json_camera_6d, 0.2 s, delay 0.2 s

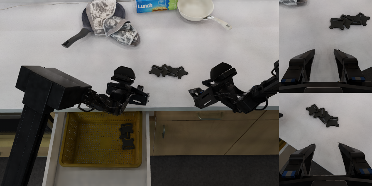R 211 -20 907, -41 -26 88, 84 -49 25, 58. L -15 -26 947, 31 -36 88, 94 28 -22, 46. Camera 845, -2 -50 -87
{"right": {"position": [0.211, -0.020, 0.907], "rotation": [-0.363, -0.835, -0.413, 0.838, -0.487, 0.247], "gripper": 0.058}, "left": {"position": [-0.015, -0.026, 0.947], "rotation": [0.168, -0.892, -0.420, 0.936, 0.278, -0.217], "gripper": 0.046}}

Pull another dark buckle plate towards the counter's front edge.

{"right": {"position": [0.211, -0.020, 0.906], "rotation": [-0.364, -0.835, -0.413, 0.838, -0.487, 0.247], "gripper": 0.059}, "left": {"position": [0.027, -0.054, 0.965], "rotation": [0.176, -0.869, -0.463, 0.905, 0.328, -0.272], "gripper": 0.057}}
